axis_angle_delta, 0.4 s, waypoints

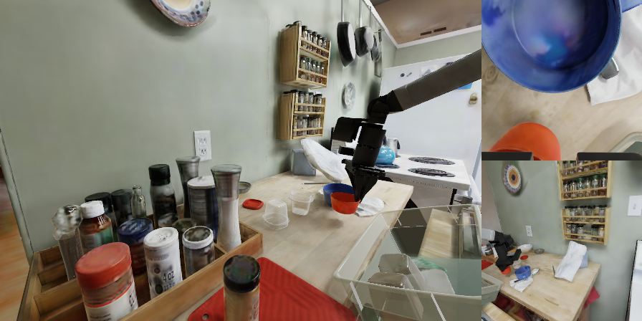R 284 122 77, 15 7 -99, -80 -57 -16, 4. Camera 130 688 289, 74 -64 -20, -66 -75 -1

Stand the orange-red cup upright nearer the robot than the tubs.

position: 1.4 0.9 -1.8; rotation: 0.28 -0.66 -0.69 5.0; gripper: 0.0
